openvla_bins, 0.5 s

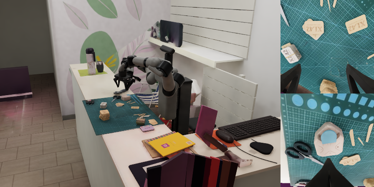R -106 -37 2091, -18 98 12, 57 20 -80, 0. L -131 -46 1892, -5 90 43, 85 27 -46, 69. Camera 771, 0 -94 -34

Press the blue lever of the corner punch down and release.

128 129 128 129 128 129 0 111 158 168 149 132 98 199
